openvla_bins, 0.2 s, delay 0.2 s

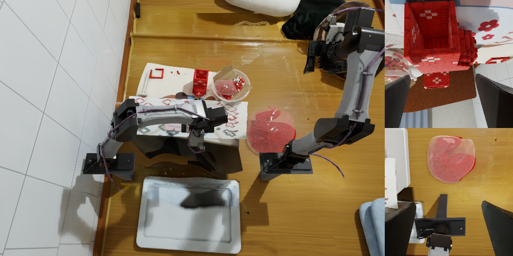R 465 -215 822, 1 -9 100, 100 1 -1, 87. L 20 -69 989, -5 -5 100, -100 -1 -5, 86. Camera 991, -2 -38 -92

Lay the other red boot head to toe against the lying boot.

128 128 128 128 128 128 255 122 117 135 109 138 111 254
